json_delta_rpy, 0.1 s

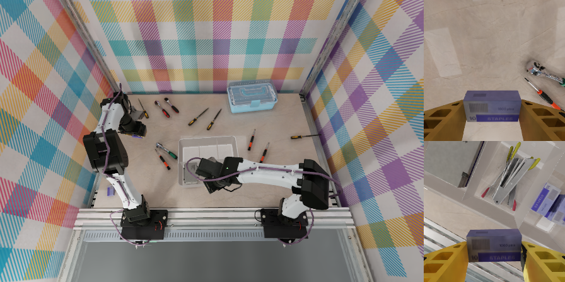R 125 -6 115, 20 17 -96, 52 -85 -4, 50. L 376 376 114, 8 -5 -100, -16 -99 4, 50. Camera -162 6 950, 51 0 -86, 0 -100 -1

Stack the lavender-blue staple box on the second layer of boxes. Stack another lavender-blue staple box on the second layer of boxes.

{"right": {"position": {"x": 8.5, "y": -4.0, "z": 0.2}, "rotation": {"roll": -0.5, "pitch": -1.3, "yaw": 6.5}, "grip": 0.42}, "left": {"position": {"x": -9.0, "y": -20.1, "z": 0.2}, "rotation": {"roll": 0.0, "pitch": -0.1, "yaw": -6.4}, "grip": 0.42}}
